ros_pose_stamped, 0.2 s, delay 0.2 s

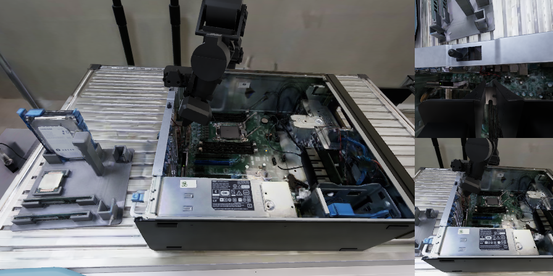R 385 101 121, 37 -19 -91, -82 -53 -22, 7. Camera 668 330 471, -57 -34 -75, -56 82 6
pose: {position: {x: 0.3853, y: 0.1007, z: 0.1212}, orientation: {x: -0.849, y: 0.485, z: -0.212, w: 0.010}}
gripper: {position: 0.0074}

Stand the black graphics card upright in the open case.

pose: {position: {x: 0.3855, y: 0.1009, z: 0.1199}, orientation: {x: -0.847, y: 0.488, z: -0.212, w: 0.010}}
gripper: {position: 0.0336}
